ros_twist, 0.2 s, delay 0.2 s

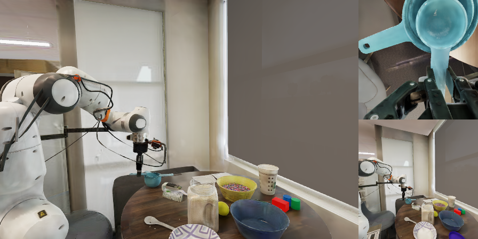R 366 339 72, -7 0 -100, -30 -95 3, 21. Camera 160 -561 407, 44 89 -6, 90 -45 -2

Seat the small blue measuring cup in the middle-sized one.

twist: {linear: {x: 0.002, y: 0.002, z: 0.000}, angular: {x: 0.00, y: 0.00, z: 0.00}}
gripper: {position: 0.038}
